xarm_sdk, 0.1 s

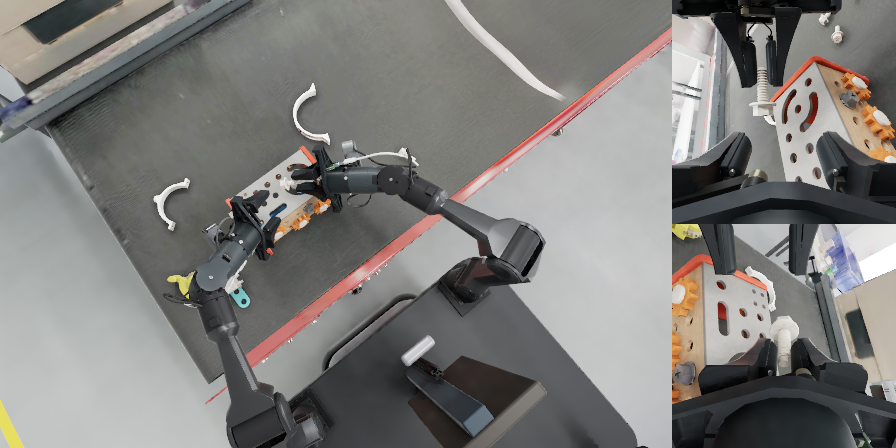R 433 -76 251, 68 61 -41, 62 -17 77, 11. L 427 19 249, 36 -80 -49, -60 20 -77, 53. Camera 165 47 1021, 18 -15 -97, -64 -77 1
right.set_servo_cartesian([432.5, -75.6, 251.2, 118.3, -29.6, 116.9])
right.set_gripper_position(109)
left.set_servo_cartesian([426.9, 18.8, 248.7, -122.1, -24.1, -141.4])
left.set_gripper_position(520)

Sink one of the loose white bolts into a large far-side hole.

right.set_servo_cartesian([430.2, -73.7, 246.2, 119.5, -29.8, 116.9])
right.set_gripper_position(0)
left.set_servo_cartesian([430.5, 7.7, 261.6, -120.9, -24.9, -139.9])
left.set_gripper_position(503)
